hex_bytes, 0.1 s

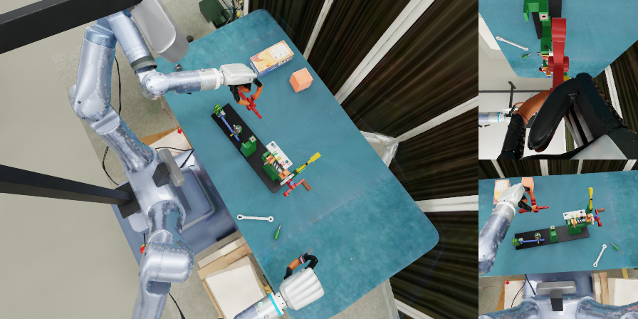R 196 775 -123, 5 56 83, 78 -54 32, 17, tips -34 96 111, -58 112 138, -43 77 79, -57 76 66, -73 78 56. L 40 711 370, 49 64 -59, 79 -4 61, 20, tips 12 95 117, 35 119 140, 30 83 80, 44 81 69, 59 84 56. Camera 1051, 0 97 24, 100 0 0

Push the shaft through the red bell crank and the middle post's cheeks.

800800800800800800FFF80080080080080080080080080080080080080080080081D7D28757EC7FE7FAFFF800800800800800800800800800800800800800800800
